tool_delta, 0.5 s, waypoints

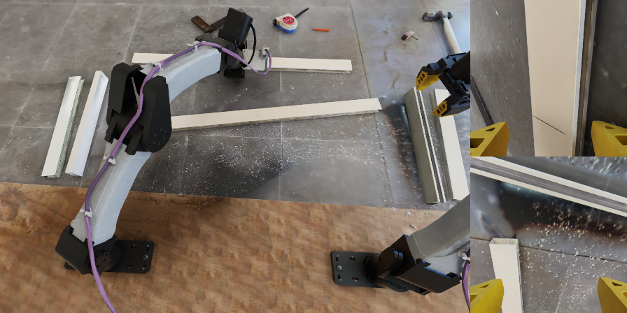R 467 435 319, -1 100 -1, 16 -1 -99, 65. L 0 535 558, 17 73 66, -5 68 -73, 56. Camera 566, -2 93 37, 100 3 0

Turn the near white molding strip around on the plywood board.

R423477510500501501501 L504497475499501501501
